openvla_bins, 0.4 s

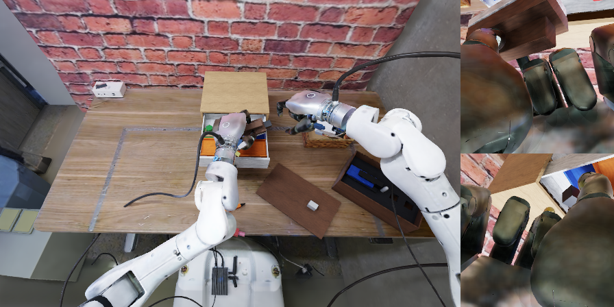R 169 -91 679, -43 35 83, 31 92 -23, 43, tips 40 -135 242, 41 -190 243, 32 -140 150, 53 -143 143, 67 -149 120. L 66 -82 705, 53 -9 85, -39 -91 15, 16, tips -4 152 235, -5 181 234, 4 149 142, 22 154 133, 41 162 118. Camera 833, 0 -52 -85

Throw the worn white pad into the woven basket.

128 128 128 128 128 128 112 128 128 128 128 128 128 128 128 128 128 128 128 128 128 128 137 128 129 126 129 129 0 128 128 128 128 128 128 128 128 128 128 128 128 128 128 128
